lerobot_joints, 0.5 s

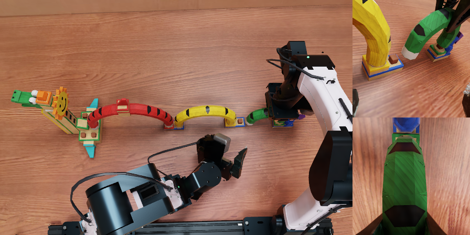R joints -1 104 76 -66 -4 87, 316 -247 101, -4 7 -100, -100 -2 4, 28. L joints -67 113 32 61 -23 -30, 231 -124 77, 70 -64 -31, -54 -76 35, 91. Camera 19 24 908, 34 1 -94, -2 -100 -1
{"right_j1.pos": -1.3, "right_j2.pos": 103.7, "right_j3.pos": 76.5, "right_j4.pos": -65.5, "right_j5.pos": -4.0, "right_j6.pos": 87.0, "right_grip.pos": 30, "left_j1.pos": -66.9, "left_j2.pos": 112.6, "left_j3.pos": 31.5, "left_j4.pos": 61.0, "left_j5.pos": -22.9, "left_j6.pos": -30.0, "left_grip.pos": 99}

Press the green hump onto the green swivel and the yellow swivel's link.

{"right_j1.pos": -1.1, "right_j2.pos": 104.4, "right_j3.pos": 76.0, "right_j4.pos": -65.2, "right_j5.pos": -4.0, "right_j6.pos": 86.7, "right_grip.pos": 0, "left_j1.pos": -66.9, "left_j2.pos": 112.4, "left_j3.pos": 31.6, "left_j4.pos": 61.0, "left_j5.pos": -23.2, "left_j6.pos": -30.0, "left_grip.pos": 100}
